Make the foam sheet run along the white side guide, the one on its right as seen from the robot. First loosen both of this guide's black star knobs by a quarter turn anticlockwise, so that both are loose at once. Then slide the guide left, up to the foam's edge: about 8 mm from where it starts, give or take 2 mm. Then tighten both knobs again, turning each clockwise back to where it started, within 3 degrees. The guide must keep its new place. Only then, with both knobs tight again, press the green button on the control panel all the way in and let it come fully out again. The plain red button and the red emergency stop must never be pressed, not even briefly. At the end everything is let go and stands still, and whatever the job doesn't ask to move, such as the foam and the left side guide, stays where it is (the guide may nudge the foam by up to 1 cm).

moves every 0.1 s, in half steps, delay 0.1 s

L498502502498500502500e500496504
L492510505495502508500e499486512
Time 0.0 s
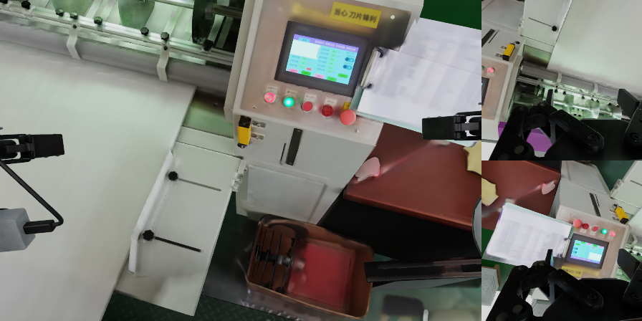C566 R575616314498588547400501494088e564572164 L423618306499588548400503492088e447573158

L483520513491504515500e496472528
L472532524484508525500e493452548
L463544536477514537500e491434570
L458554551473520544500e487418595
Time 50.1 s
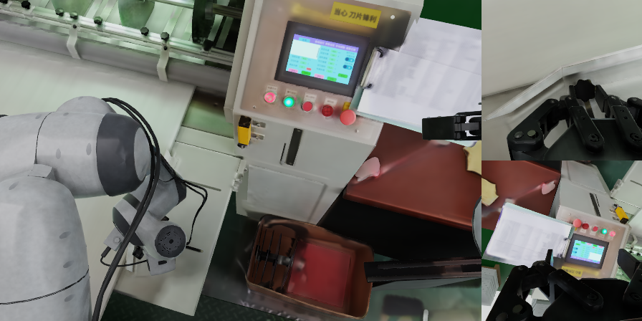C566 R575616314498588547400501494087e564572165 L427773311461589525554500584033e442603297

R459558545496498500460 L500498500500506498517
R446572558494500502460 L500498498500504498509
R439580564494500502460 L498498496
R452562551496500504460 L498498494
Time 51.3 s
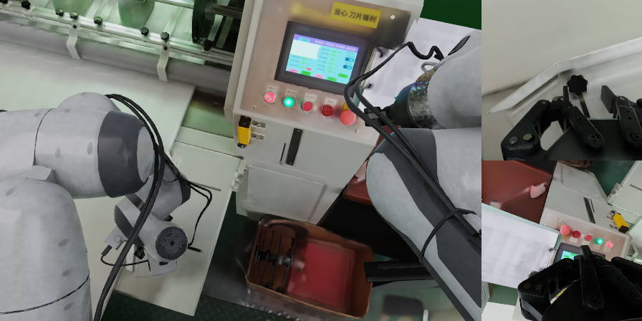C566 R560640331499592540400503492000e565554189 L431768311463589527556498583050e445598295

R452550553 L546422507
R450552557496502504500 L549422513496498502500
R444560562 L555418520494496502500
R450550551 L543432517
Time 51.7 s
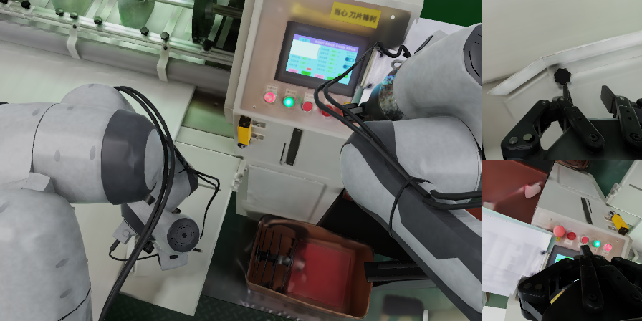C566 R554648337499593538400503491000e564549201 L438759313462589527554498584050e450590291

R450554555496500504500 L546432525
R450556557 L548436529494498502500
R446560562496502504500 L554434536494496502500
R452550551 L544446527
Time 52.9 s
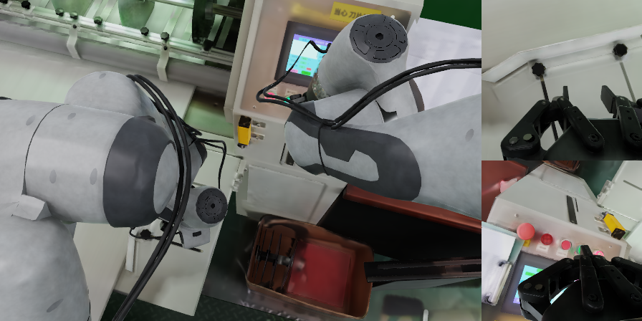C566 R537671355497595530401500490000e560547241 L450746322460589524552500586050e456580284

R463546548498500502500 L500492498
R467540544 L500496498
R469534540
R470530534
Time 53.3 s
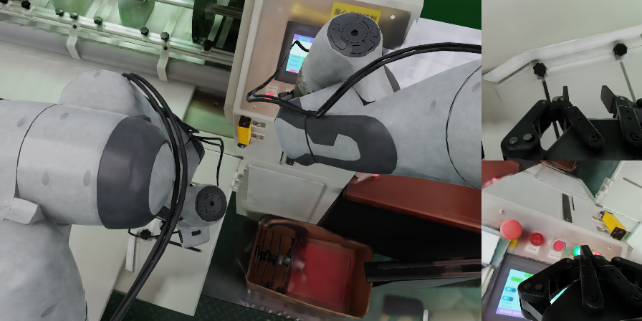C566 R533678361497596528401500489000e559550251 L450745321461589524552500585050e455579283

R470526528500502500500
R472520524
R477516520
R481514519
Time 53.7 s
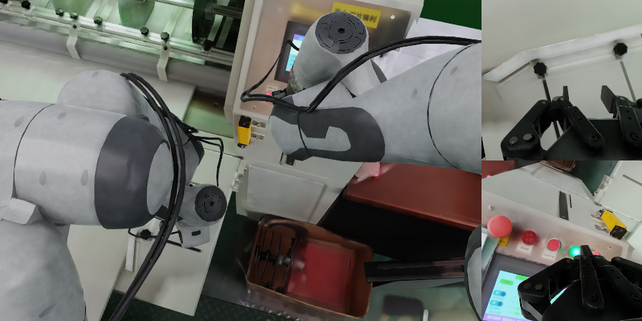C566 R530682364497596527401500489000e558552257 L450745321461589524552500585050e455579283

R483514517
R483516517
R485512513
R487508511
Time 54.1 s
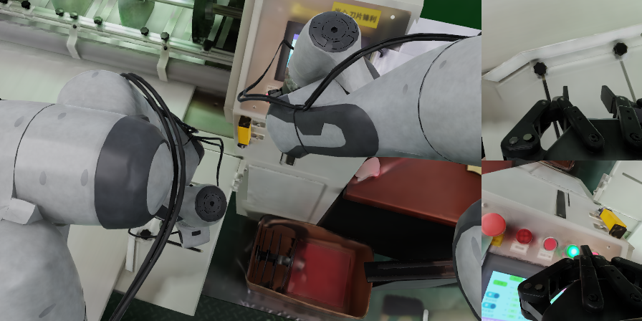C566 R528684366497596526401500489000e558554259 L450745321461589524552500585050e455579283

R491504507
R493500508
R494500506
R494500506
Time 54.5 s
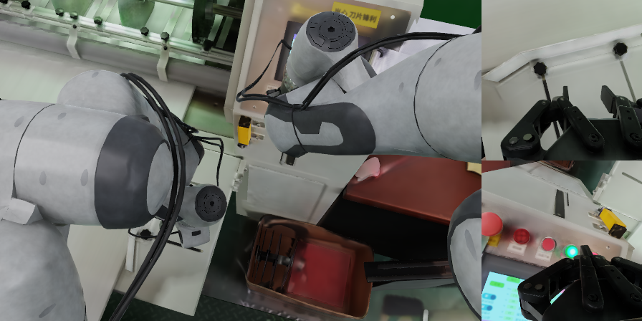C566 R527684366497596526401500489000e557554261 L450745321461589524552500585050e455579283

R496500504
R496502504
hold
hold
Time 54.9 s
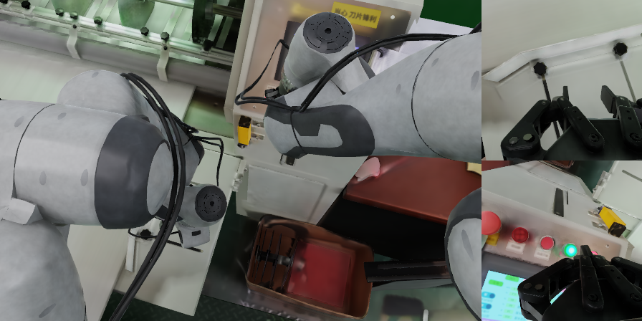C566 R527684367497596527401500490000e557554261 L450745321461589524552500585050e455579283

hold
hold
hold
hold
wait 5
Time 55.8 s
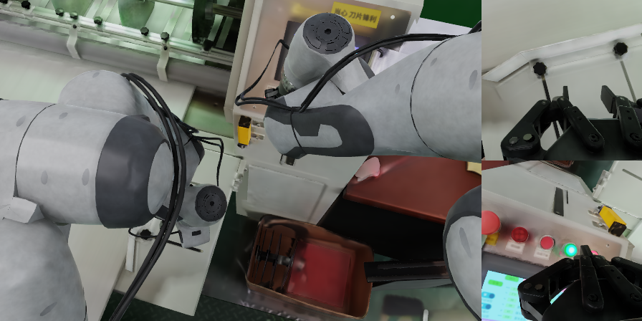C566 R527685367497596527401500490000e557555262 L450745321461589523552500585050e455579283

hold
R501520510
R500540522
R500540524
R504546530
R504544534
R504534530
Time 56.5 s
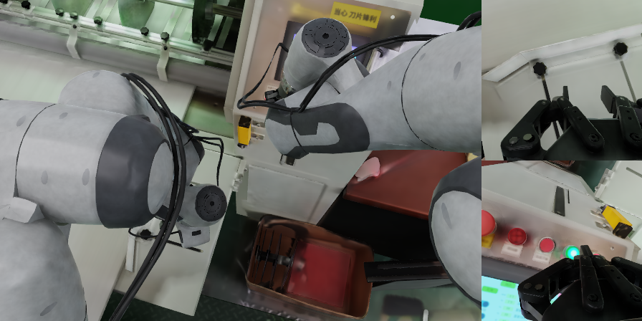C566 R527690370497596527401500490000e557557266 L450745321461589523552500585050e455579283

R502528526
R502522524
R501516520
R501512516
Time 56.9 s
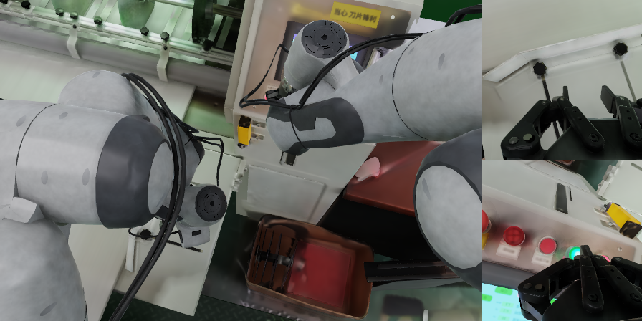C566 R528694373497596527401500490000e556560270 L450745321461589523552500585050e455579283

R501510512
R501508510
R501508510
R501506508
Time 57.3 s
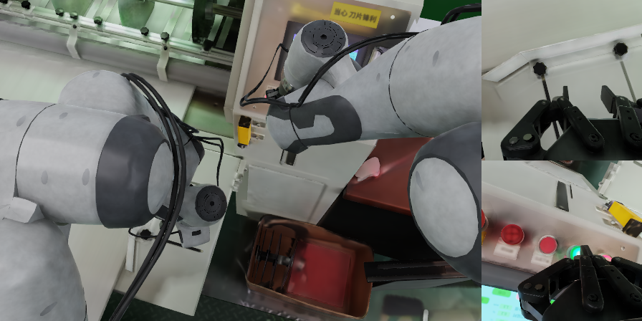C566 R528696374497596527401500490000e556561272 L450745321461589523552500585050e455579283

R501506508
R501506508
R501506508
R501508508
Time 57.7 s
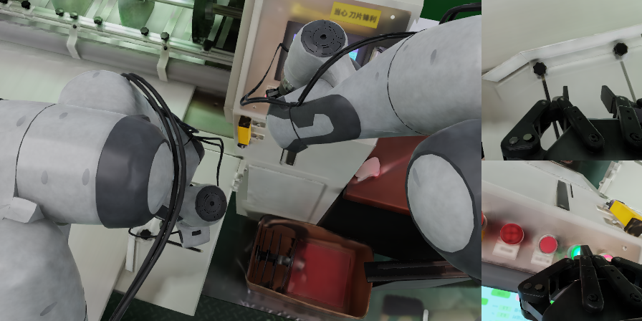C566 R528696375497596527400500490000e556562273 L450745321461589523552500585050e455579283

R501508508
R503510510
R503512512
R503516514
R503514514
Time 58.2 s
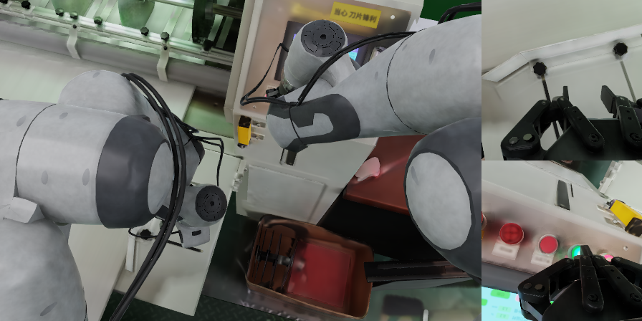C566 R529697376497596527400500490000e556562273 L450745321461589524552500585050e455579283

R503512512
R503510510
R503510510
R503510510
R503510510
R503510510
R503510510
R503510510
R503510510
R503510510
R503510510
R503510510
R498492496
R495474482
R492446465
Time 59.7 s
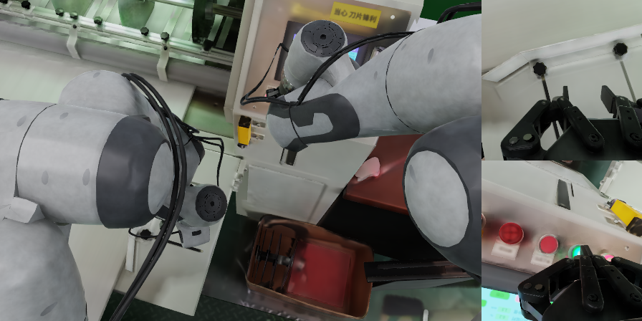C566 R528697376497596527401500490000e556562273 L450745321461589524552500585050e455579283

R491418449
R494396439
R497382432
R502408438494502500500
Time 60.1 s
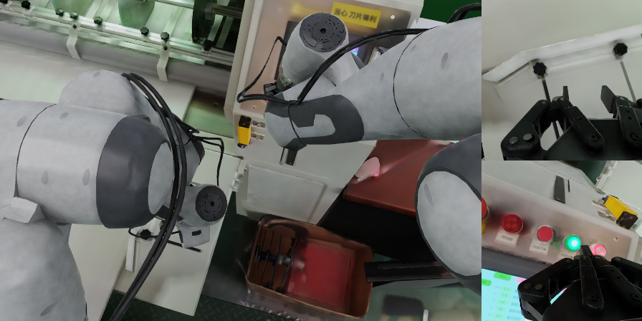C566 R526688375497595530401500489000e556559268 L450745321461589524552500585050e455579283

R506442446492500499500
R511474455492498499500
R513496463492498499500
R510504467492498499500
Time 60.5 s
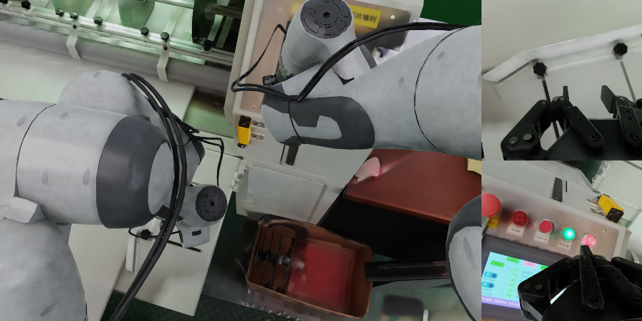C566 R525678371498595530400500491000e557554260 L450745321461589524552500585050e455579283

R510502471492498499500
R508496476494498500500
R505492484
R503490490
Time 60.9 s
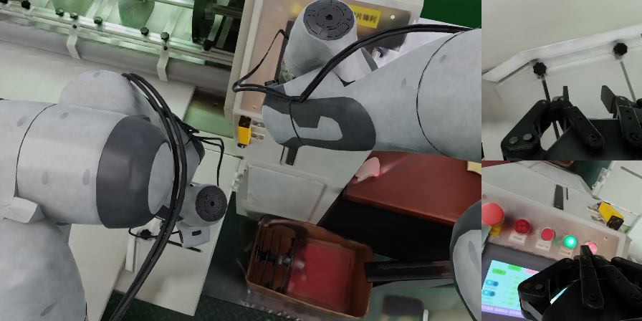C566 R527680368497596527400500490000e557553259 L450745321461589524552500585050e455579283

R500494496
hold
hold
R500504502
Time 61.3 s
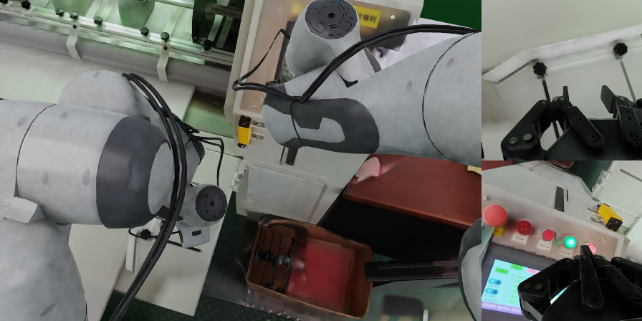C566 R527678367498596527401500490000e557553257 L450745321461589524552500585050e455579283

R500504504
R500502504
R500502504
R498502504
R498502504
R498502504
R498502504
R498502504500500502540 L500498500500500500538
R498502504500500502540 L500498500500500500538
R498502504500500500540 L500498500500500500535
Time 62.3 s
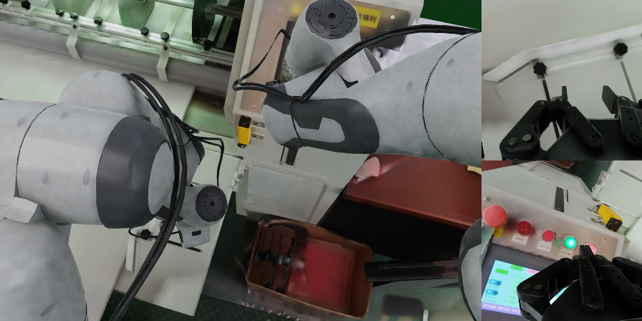C566 R527678367497596527400500490007e557553257 L450745321461589524552500585058e455579283

R500502504500500500540 L500498500500500500525
R500502504502498500540 L500498500500500500515
R500502504502498500540 L500498500500500500506
R498500504502498500540
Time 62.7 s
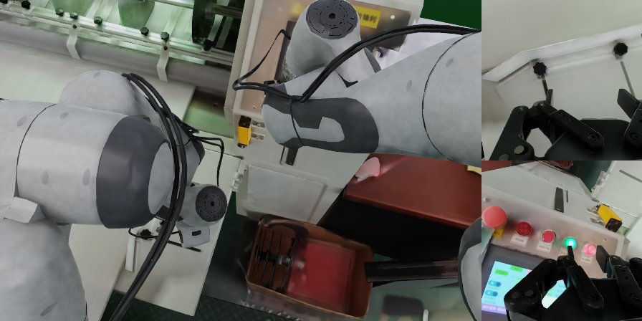C566 R527679367497596526400500490041e557553257 L450745321461589524552500585088e455579283

R500500506502498500540
R500498506502498500534
R500498506502500500526
R500500504502500500517
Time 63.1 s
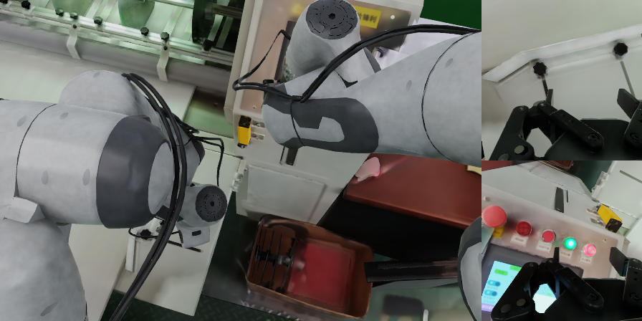C566 R527679367497596526401500489075e557553257 L450745321461589524552500585088e455579283

R500500504502500500508
hold
hold
hold
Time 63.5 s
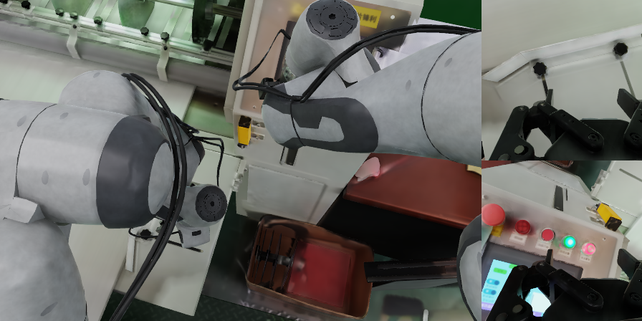C566 R527679367497596527401500489088e557553257 L450745321461589524552500585088e455579283

hold
hold
hold
hold
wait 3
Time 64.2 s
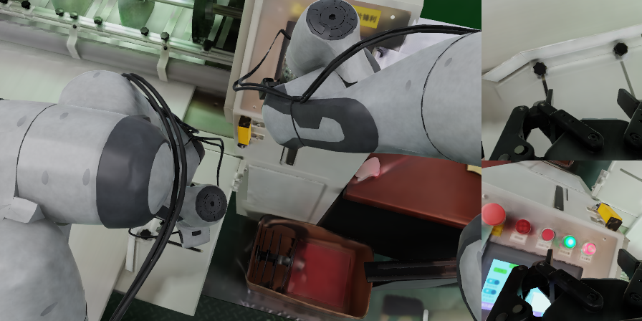C566 R527679368497596527401500489088e557553258 L450745321461589524552500585088e455579283

hold
hold
hold
hold
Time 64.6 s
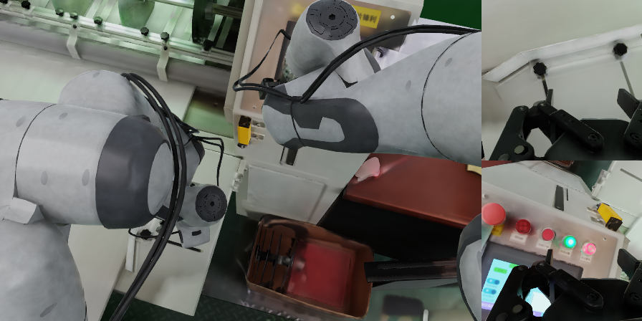C566 R527679368497596527401500489088e557553258 L450745321461589524552500585088e455579283

hold
hold
hold
hold
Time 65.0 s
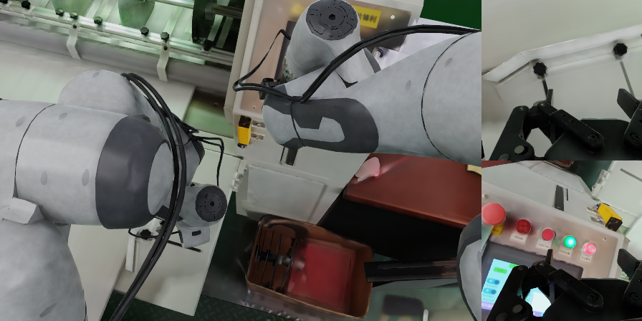C566 R527679368497596527401500489088e557553258 L450745321461589524552500585088e455579283

done
